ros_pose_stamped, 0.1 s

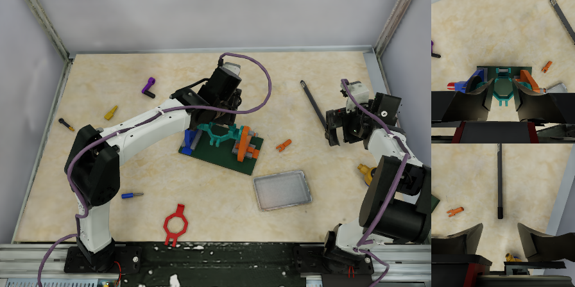R 360 -369 81, 69 20 -70, 28 -96 1, 86. L 383 -22 144, 65 -23 -72, -32 -95 0, 43. Camera -167 -35 953, 49 4 -87, 1 -100 -4
right_pose: {position: {x: 0.3597, y: -0.3695, z: 0.0807}, orientation: {x: -0.911, y: -0.134, z: -0.387, w: 0.051}}
right_gripper: {position: 0.0860}
left_pose: {position: {x: 0.3828, y: -0.0216, z: 0.1439}, orientation: {x: 0.915, y: -0.151, z: 0.368, w: 0.063}}
left_gripper: {position: 0.0434}

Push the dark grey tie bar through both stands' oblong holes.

right_pose: {position: {x: 0.3518, y: -0.3695, z: 0.0761}, orientation: {x: -0.917, y: -0.131, z: -0.373, w: 0.058}}
left_gripper: {position: 0.0437}
